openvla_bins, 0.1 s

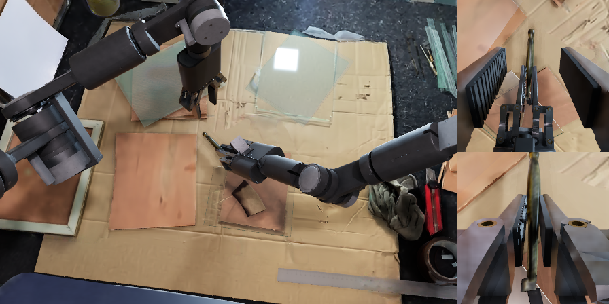R -12 -3 1041, -48 -15 86, 73 -61 30, 10. L -53 -102 954, 0 44 90, 70 -64 31, 43. Camera 975, 0 -44 -90

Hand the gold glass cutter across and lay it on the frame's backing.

128 126 124 128 128 128 0 128 128 128 128 128 128 154
